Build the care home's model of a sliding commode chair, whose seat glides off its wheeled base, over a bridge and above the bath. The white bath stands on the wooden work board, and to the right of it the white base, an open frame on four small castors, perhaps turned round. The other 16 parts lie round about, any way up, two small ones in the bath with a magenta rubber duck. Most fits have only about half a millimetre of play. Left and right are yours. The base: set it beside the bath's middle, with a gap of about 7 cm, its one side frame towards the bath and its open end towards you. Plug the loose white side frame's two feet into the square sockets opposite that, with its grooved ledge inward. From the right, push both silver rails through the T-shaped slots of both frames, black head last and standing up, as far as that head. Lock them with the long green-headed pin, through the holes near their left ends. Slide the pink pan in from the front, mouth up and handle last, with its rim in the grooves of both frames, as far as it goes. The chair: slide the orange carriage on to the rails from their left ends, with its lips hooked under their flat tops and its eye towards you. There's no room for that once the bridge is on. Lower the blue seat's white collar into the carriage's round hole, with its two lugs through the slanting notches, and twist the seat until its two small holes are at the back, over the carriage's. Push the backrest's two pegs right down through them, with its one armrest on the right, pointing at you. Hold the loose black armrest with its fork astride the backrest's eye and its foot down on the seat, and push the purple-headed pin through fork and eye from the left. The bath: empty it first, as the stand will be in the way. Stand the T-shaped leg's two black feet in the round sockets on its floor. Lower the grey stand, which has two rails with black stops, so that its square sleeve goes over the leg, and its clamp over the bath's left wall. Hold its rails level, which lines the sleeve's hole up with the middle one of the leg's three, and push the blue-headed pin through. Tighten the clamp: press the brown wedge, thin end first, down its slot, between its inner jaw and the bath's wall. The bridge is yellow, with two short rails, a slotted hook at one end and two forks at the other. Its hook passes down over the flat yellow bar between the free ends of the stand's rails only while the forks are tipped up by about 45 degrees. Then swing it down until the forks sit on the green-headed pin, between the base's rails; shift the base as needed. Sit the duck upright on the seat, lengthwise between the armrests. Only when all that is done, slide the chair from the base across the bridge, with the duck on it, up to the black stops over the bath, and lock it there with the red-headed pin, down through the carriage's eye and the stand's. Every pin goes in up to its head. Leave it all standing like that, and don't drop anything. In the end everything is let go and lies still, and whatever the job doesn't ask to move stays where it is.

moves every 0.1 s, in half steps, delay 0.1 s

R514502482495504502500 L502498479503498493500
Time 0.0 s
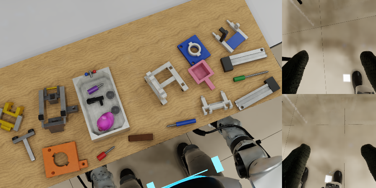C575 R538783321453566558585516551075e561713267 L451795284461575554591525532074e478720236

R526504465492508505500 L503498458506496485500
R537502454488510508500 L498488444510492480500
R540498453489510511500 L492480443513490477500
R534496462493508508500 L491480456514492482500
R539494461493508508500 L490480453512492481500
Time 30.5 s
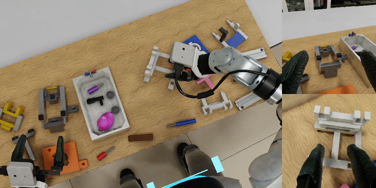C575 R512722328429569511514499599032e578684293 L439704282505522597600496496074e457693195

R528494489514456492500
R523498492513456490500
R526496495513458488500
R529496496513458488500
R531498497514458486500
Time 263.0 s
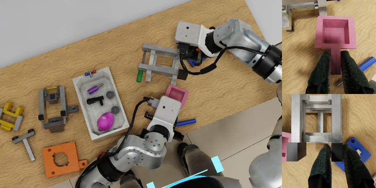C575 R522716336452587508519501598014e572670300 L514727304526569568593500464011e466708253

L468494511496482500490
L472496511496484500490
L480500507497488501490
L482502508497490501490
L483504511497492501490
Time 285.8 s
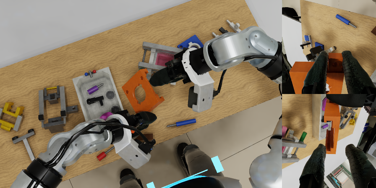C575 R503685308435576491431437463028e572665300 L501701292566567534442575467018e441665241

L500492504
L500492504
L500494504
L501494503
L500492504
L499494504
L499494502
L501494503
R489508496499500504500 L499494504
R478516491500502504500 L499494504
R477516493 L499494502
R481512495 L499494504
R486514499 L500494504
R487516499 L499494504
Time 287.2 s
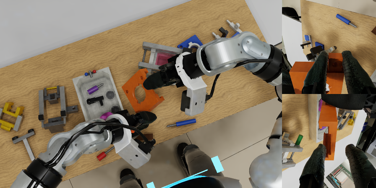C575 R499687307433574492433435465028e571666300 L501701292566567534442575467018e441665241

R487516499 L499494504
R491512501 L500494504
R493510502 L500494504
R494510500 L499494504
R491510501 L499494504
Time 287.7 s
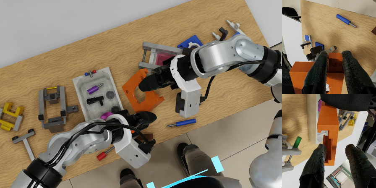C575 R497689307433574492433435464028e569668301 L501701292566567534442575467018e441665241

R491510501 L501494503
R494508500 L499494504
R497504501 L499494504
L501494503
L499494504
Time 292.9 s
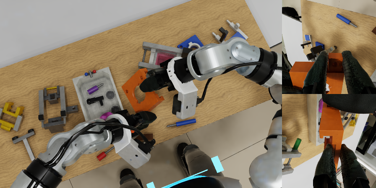C575 R496692306433574492432435464006e569669301 L501701292566566535442575467019e441665241

R500496500 L501496503502500501518
R499496502
R499496502
R500496500
R498496499
R498496499
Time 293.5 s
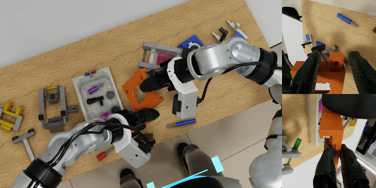C575 R496692306433574492432435464006e569669301 L501701292566566535442575468039e441665241

R500496500
R500496500 L490488494
R500496500 L478478489
R500496500 L472470485
R500496500 L470470484
R498494512507508509495 L473472485495502490500
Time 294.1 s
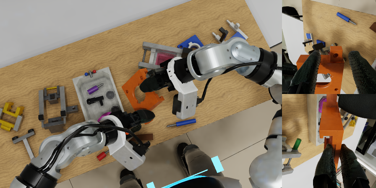C575 R496692306433574492432435464006e569669301 L497697290566566536442575468039e441664238

R496492522517516517495 L476474489492502482500
R491490539524520522495 L486480492488502470500
R486484552527520524495 L493486495484502464500
R485482567529522524495 L497490497482502459500
R486482574529522524495 L499488497481500456500
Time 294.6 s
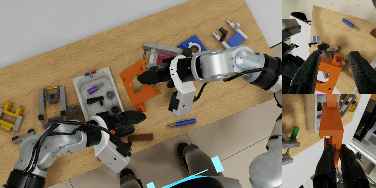C575 R494692313425566509436432464006e572672299 L494692288577557530454581463039e440665235

R487482572527522524495 L498488499481498456500
R488482570527522524495 L499488502481496456500
R492484559527524524495 L499488504481494456500
R494484547528522526495 L497488503481494456500
R496482526521514519495 L495490507481492456500
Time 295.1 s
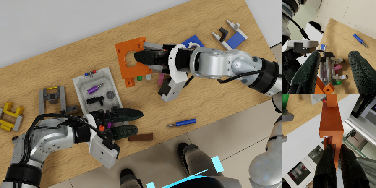C575 R492691326419550532441429462006e573676298 L494690288591534524482585450039e440670238

R496480511513506510495 L495490509481490456500
R496482505507502505496 L494490510480488458500
R497488501 L494490510479488460500
R497488501 L494492510479486460500
R497488501 L491494512477486459500
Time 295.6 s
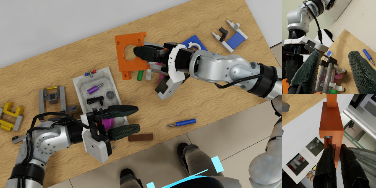C575 R492690329418544538443428460006e573679298 L494689290596509528511577438039e440675239

R499490502 L490496513477484461500
R499490502 L490496515477484461500
R499490502 L490500515478482463500
R499490502 L492500514476482463500
R499490502 L492502514476480463500
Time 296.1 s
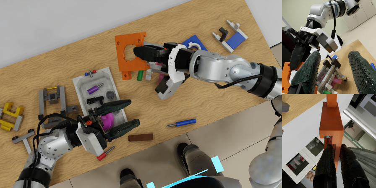C575 R492690329418543538443428460006e573679298 L492688294591488540539559429039e441679238

R500492500 L494504515475480465500
R500494500 L492508516475480465500
R500496500 L492508516474480466500
L492510516474480466500
L492512514474480468500
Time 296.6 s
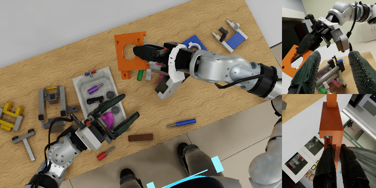C575 R491689329418542538444428459006e573679298 L490689298578474557563533430039e441683237

L492514516472478468500
L494514515471478469500
L495516513471478469500
L495518513470480471500
L493520512470478471500
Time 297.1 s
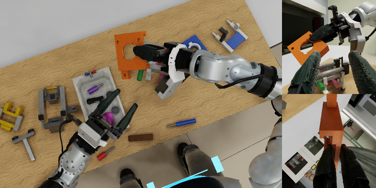C575 R491689329418542538444428459006e573679298 L487691303559471575579503439039e441685235

L496520511470478471500
L496522509470478471500
L498522510468480472500
L499524508467480474500
L500524506467480474500
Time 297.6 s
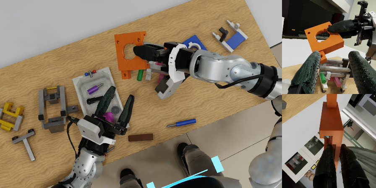C575 R491689329418542539444428459006e573679298 L484694307537479590587474458039e442686235

L500524504467480474500
L501522503469482475500
L503514499479488483500
L506510502487492489500
L506508507490496492500
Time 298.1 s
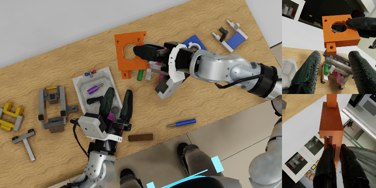C575 R491689329418542539444428459006e573679298 L483699309521494598586453479039e442687236

L505508508490496492500
L503508508490496494500
L506502502495498496500
L507498498
L506496496
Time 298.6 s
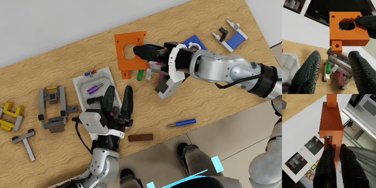C575 R491689329418542539444428459006e573679298 L483701311517500599584448486039e443688238

L508496495
L507496494
L507496494
L507496494
L507496494
L507496494
L506496496
L503498497
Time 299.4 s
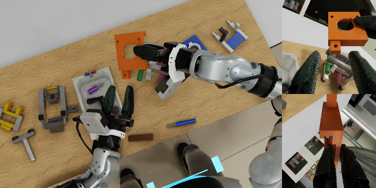C575 R491689329418542539444428459006e573679298 L483701311517500598584448485039e443688238

hold
hold
L506504513498498499500
L510506525
L508506529498496499500
L499504525
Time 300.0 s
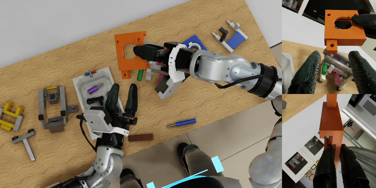C575 R491689329418542539444428459006e573679298 L486701313518500598584447485039e444690240

L499502523
L498500523
L498500521
L500498517
L501498515
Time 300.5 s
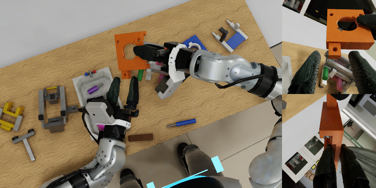C575 R491689329418542539444428459006e573679298 L486702317516501599584447487039e445691244

L499498514
L499498514
L501496515
L500496511
L499496508
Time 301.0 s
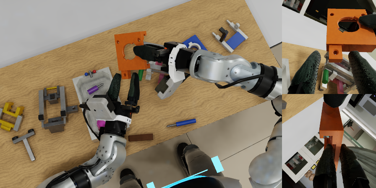C575 R491689329418542539444428459006e573679298 L486702319516501599584447487039e446691245

L498496506
L499496504
L499496504
L499496504
L499496504
L499496504
L499496504
L499496504
L499496504
L499496504
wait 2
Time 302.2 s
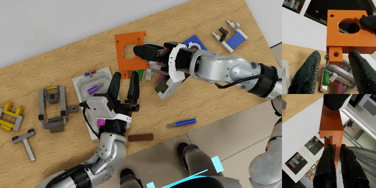C575 R491689329418542539444428459006e573679298 L486702320516501599584447487039e446691246

hold
L500500500500500500460
L500500500500500500460
L500500500500500500475
L500500500500500500483
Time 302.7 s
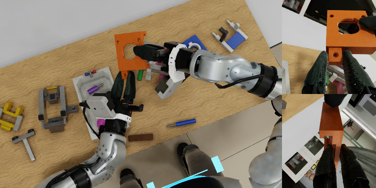C575 R491689329418542539444428459006e573679298 L486701320516500599584447487018e446691246

L500500500500500500483
L500500500500500500483
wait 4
R500500500500500500531
R500500500500500500531
R500500500500500500523
R500502500500500500505
hold
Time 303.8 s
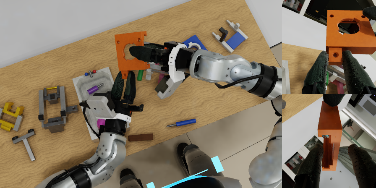C575 R491688329418542539444428459036e574679297 L486702320516501599584448487018e446691246

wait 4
R513496494
R527488487
R535484481
R535482477
R534488479490502503500 L497502503492504514490
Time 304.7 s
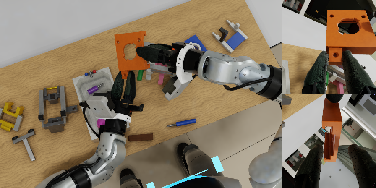C575 R496686328418541540443429458036e578677296 L486701320516501599584447487018e446690246

R535496481483504504500 L492506505484508526490
R531502486471510508500 L486516509475512536490
R525504490461516511500 L483526511471512536490
R520506493456518513500 L475536514469512535490
R524510494456518513500 L468536516471512536490
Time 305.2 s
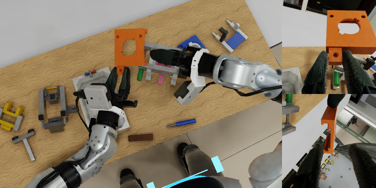C575 R503685324419544538445420475036e584676292 L483701323521515597593465486018e443682245

R527512498457520511500 L460540519471510536490
R527514496457520511500 L460540521471508536490
R526514495457518511500 L462542520471508536490
R527518496457518511500 L464542516473508537490
R527518496456518513500 L477546510477506532490
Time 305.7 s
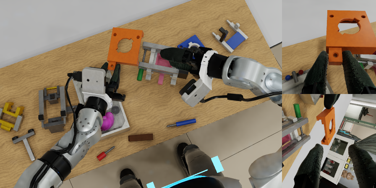C575 R508688323420548536452413508036e587677288 L477708327522539590598489481018e443674247

R527518496456520513500 L486546508479504526490e508508518
R527518496457518511500 L490530505487502516490e505514510
R527518496457518511500 L489506506497500507490
R529522496457518511500 L492492505
R529522496457518511500 L492496503
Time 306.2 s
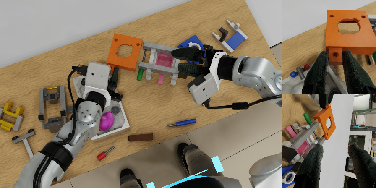C575 R514692323420551532464417542036e591678284 L476715328519551584597500477018e444674250

R529522496457518511500 L494496504
R529522498456520513500 L494496504
R527522498456520513500 L492496503
R527524498456520513500 L494496504
R527524498454518512500 L494496504
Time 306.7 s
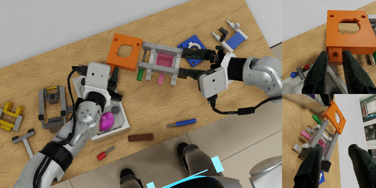C575 R520696322420553528479431569036e593680280 L476715328519551584597500477018e444674250

R525524497454518512500 L492496503
R523524496454518512500 L494496504
R523526496454518512500 L494496504
R522526498454520512500 L492496503e500512496
R520526497454520512500 L494496504e498512495
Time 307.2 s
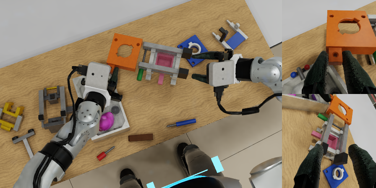C575 R525700322418553523495455589036e594682278 L476716327520551584597500477018e444674250

R517526496454518512500 L494494504
R517526496454518512500 L493490506
R515526495454518512500 L494494504
R513526494454520512500 L495494502
R507520494469512509500 L495496502
